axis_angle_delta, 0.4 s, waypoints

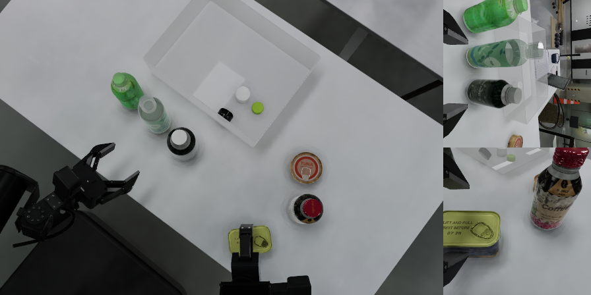R 414 -278 60, 55 29 -78, -57 -56 -61, 82. L 388 45 111, 89 -17 -42, -19 -98 0, 77. Camera 409 -205 1027, 14 11 -98, 61 -80 0

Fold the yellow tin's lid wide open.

right position: -0.8 -1.0 0.7; rotation: 0.82 -0.53 0.22 16.5; gripper: 8.2
left position: 0.0 0.0 0.0; rotation: 0.34 0.92 0.22 0.1; gripper: 7.8
